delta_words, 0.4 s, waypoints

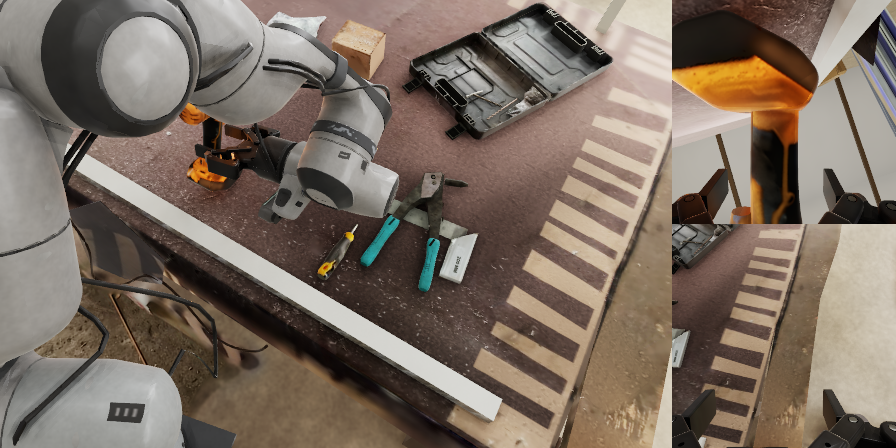R 552 459 190, 17 87 46, 94 -1 -33, 88. L -171 714 588, -87 20 44, -48 -30 -82, 80. Camera 854, 6 86 51, 100 -7 0

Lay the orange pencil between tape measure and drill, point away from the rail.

L right 80 up 31 near 40 tipnear 10 tipright 21 close 1
